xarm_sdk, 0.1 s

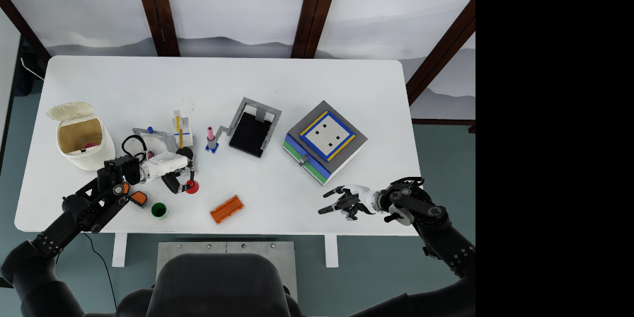R 318 -276 159, 8 95 -30, 60 -29 -75, 90, tips -54 103 180, -55 208 187, -61 125 142, -81 131 131, -100 135 121. L 391 79 106, -37 -67 -64, 91 -40 -11, 13, tips 44 115 193, 51 158 205, 49 121 147, 71 121 140, 92 120 134. Camera 59 -41 1165, 36 -1 -93, 0 -100 1
right.set_servo_cartesian([318.0, -275.9, 159.2, -112.2, -36.3, 8.6])
right.set_gripper_position(850)
right.move_thumb(-54.4, 103.0, 180.3)
right.move_index(-54.7, 207.8, 186.6)
right.move_middle(-60.5, 125.3, 141.7)
right.move_ring(-80.6, 130.7, 131.3)
right.move_little(-100.4, 135.3, 121.4)
left.set_servo_cartesian([391.4, 79.4, 106.3, -170.2, 49.4, 74.0])
left.set_gripper_position(117)
left.move_thumb(44.1, 114.6, 193.5)
left.move_index(50.9, 158.3, 204.9)
left.move_middle(48.6, 120.5, 146.9)
left.move_ring(70.6, 121.0, 139.8)
left.move_little(92.1, 120.3, 134.1)

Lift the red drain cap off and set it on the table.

left.set_servo_cartesian([390.9, 80.6, 95.5, -170.0, 49.4, 74.3])
left.set_gripper_position(0)
left.move_thumb(44.1, 114.8, 193.5)
left.move_index(50.9, 158.1, 204.9)
